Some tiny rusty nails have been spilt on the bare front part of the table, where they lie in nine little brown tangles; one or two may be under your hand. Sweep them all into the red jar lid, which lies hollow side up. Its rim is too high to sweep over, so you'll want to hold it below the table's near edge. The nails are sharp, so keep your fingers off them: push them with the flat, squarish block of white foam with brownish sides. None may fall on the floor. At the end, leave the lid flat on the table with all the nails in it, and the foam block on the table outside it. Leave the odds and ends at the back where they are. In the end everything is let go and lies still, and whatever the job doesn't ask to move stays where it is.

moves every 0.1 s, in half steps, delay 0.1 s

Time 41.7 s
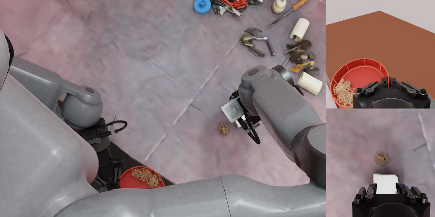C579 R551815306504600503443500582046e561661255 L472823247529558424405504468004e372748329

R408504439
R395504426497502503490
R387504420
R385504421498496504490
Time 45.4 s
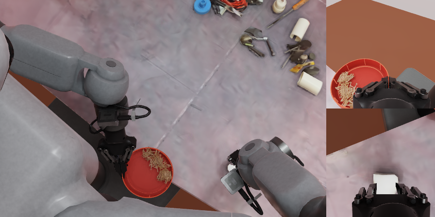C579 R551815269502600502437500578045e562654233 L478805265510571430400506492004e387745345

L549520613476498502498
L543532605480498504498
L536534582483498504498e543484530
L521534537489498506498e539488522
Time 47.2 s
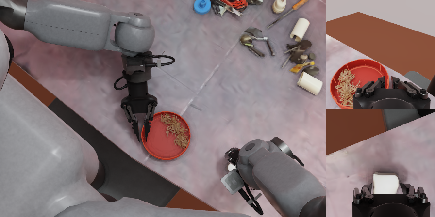C579 R551815269503600502437500577068e562654233 L487813286507558419400500491017e397742351

R500452500500500500515 L498458510
R514436520502502499518 L501448523500498500507
R527434535502502499510 L501448530502498499507e493470545
R537444545503500500506 L499458540502500499520e495464551
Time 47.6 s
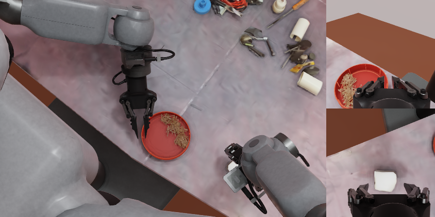C579 R553804271502600501437500578088e560647230 L487804289508558419400499490023e396739355

R539456543 L496468545502502499517
R527476527 L496478542500500500522
R511490514 L496480539500500500514
L499488524502500499508e499478527
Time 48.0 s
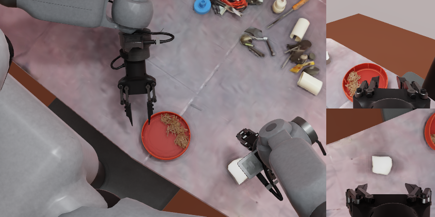C579 R558799277502600502437500577089e559643229 L486799297507558419400499491048e395735362

L500496510e501482520
hold
hold
hold
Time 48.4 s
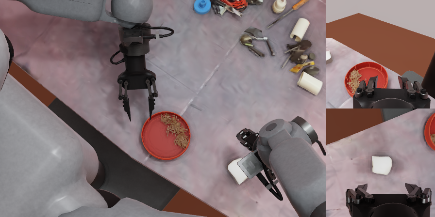C579 R557799277502600502437500578089e559643229 L486799298507558419400500491050e395732364

hold
hold
hold
hold
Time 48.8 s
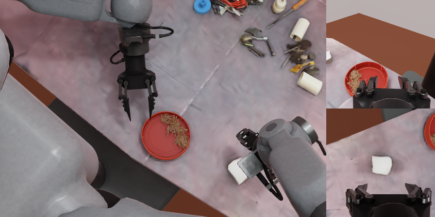C579 R557799277502600502437500578089e559643229 L486798298507558419400500491050e395732364

hold
hold
hold
hold
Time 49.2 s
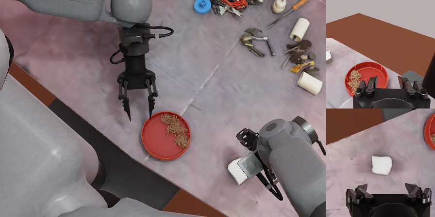C579 R557799277502600502437500578089e559643229 L486798298507558419400500491050e395732364

hold
hold
hold
hold
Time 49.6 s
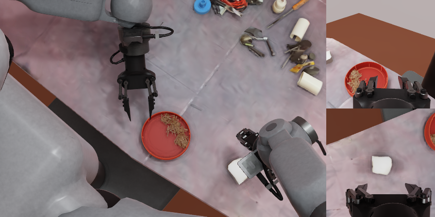C579 R557799277502600502437500578089e559643229 L486798298507558419400500491050e395732364

done
